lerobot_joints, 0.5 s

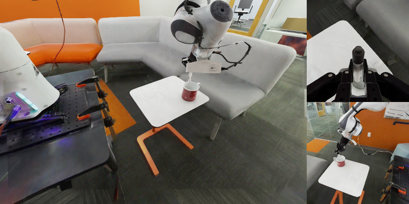R joints -29 50 24 -100 39 154 -111, 697 -18 184, 30 50 -81, 86 -51 0, 17. Camera 237 -488 503, 32 67 -67, 90 -44 -1
{"j1.pos": -29.2, "j2.pos": 49.8, "j3.pos": 23.6, "j4.pos": -100.5, "j5.pos": 38.9, "j6.pos": 153.6, "j7.pos": -110.6, "grip.pos": 20}

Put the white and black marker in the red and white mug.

{"j1.pos": -30.9, "j2.pos": 52.9, "j3.pos": 25.2, "j4.pos": -96.5, "j5.pos": 39.6, "j6.pos": 151.3, "j7.pos": -112.8, "grip.pos": 0}
